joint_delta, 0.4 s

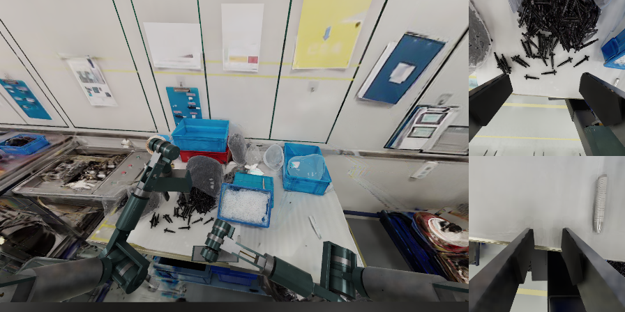R joints -67 109 25 -80 -5 99 67, 354 63 44, 34 -1 -94, -2 -100 0, 30. L joints -117 -103 118 -99 -2 128 -29, 526 252 178, 1 0 -100, -5 -100 0, 80. Torso joints 280. Base. Camera 105 -2 755, 77 1 -63, 0 -100 -1

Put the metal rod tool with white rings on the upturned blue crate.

R507446501445502501501501 B500500500
